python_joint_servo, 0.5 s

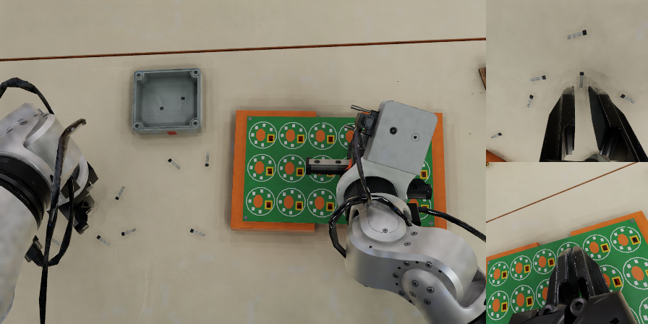R joints -37 -22 25 -8 71 46 -61, 360 -82 51, 77 -1 -64, -2 -100 -1, 1. L joints -100 45 -132 35 104 -46 46, 296 230 20, -12 9 -99, 73 68 -3, 14. Camera 163 -12 690, 26 9 -96, 1 -100 -8
right.servo_j([-0.649, -0.384, 0.432, -0.138, 1.231, 0.808, -1.063])
right.gripper.move(0.001)
left.servo_j([-1.747, 0.786, -2.306, 0.607, 1.809, -0.797, 0.802])
left.gripper.move(0.014)

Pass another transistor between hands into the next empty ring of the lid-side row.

right.servo_j([-0.644, -0.383, 0.440, -0.123, 1.215, 0.797, -1.049])
right.gripper.move(0.000)
left.servo_j([-1.712, 0.779, -2.317, 0.637, 1.821, -0.782, 0.792])
